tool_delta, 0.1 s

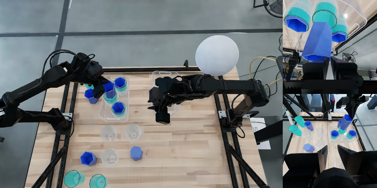R 33 720 295, -67 74 4, 2 -3 100, 26. L -179 786 448, 66 71 24, -38 4 92, 3. Camera 1018, -1 90 43, 100 1 0

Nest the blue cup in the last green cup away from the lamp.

R497500498500499500501 L504504500499500499497
